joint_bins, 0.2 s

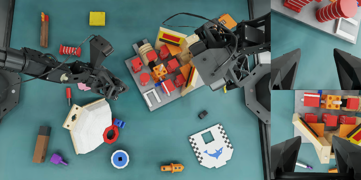R joints -5 -23 25 2 67 -39, 22 -160 231, -2 33 -94, 84 51 16, 43. L joints 2 5 43 -44 -4 -6, 15 41 59, 4 -69 -72, -62 -59 52, 44. Camera -158 14 784, 21 -3 -98, 0 -100 3

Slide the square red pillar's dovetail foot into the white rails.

129 128 128 127 128 129 155 142 121 123 167 166 52 159
